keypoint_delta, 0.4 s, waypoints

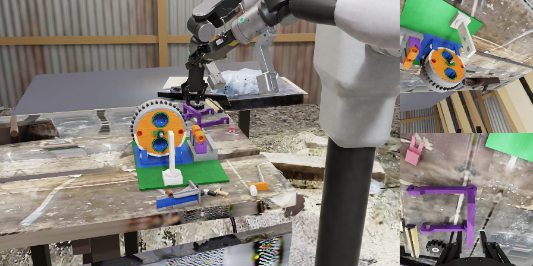R -24 438 1442, -12 96 25, -88 2 -47, 27. L -12 228 1044, -71 57 42, -62 -20 -76, 23. Camera 531, 0 36 93, 100 0 0

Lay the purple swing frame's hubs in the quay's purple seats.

R498530507503500502495500498 L500500500503501504498499497
